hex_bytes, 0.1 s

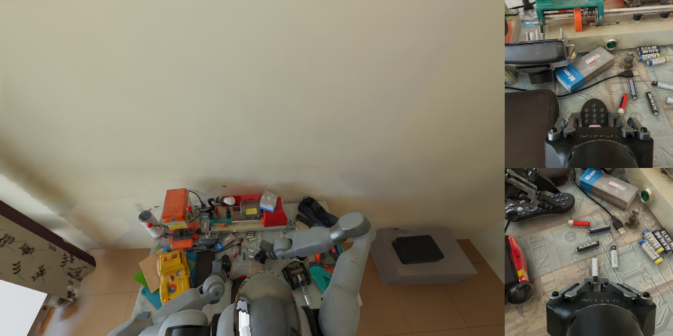R -3 1273 433, -47 87 17, 33 -1 95, 9. L -176 1262 416, 3 75 66, 100 0 -5, 45. Camera 1286, -1 75 67, 100 1 0

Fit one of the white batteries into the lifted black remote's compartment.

840805798800800800FFF81E7ED7D57A480186FFFF
